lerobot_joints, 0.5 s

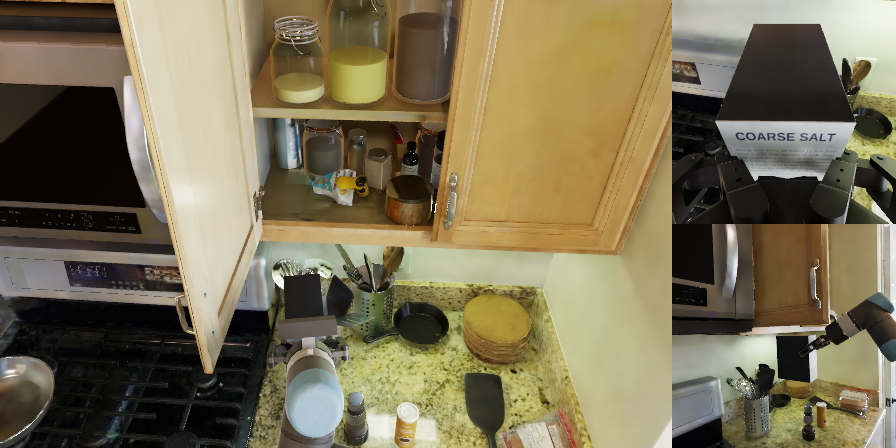R joints -193 -104 131 -172 -70 -13, 532 103 405, 83 16 -53, 19 -98 0, 61. Camera -117 -5 1166, 80 7 -60, 8 -100 0
{"j1.pos": -192.9, "j2.pos": -103.8, "j3.pos": 130.7, "j4.pos": -172.3, "j5.pos": -69.8, "j6.pos": -13.2, "grip.pos": 72}

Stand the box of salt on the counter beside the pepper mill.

{"j1.pos": -188.2, "j2.pos": -73.1, "j3.pos": 136.3, "j4.pos": -210.2, "j5.pos": -75.8, "j6.pos": -8.9, "grip.pos": 25}
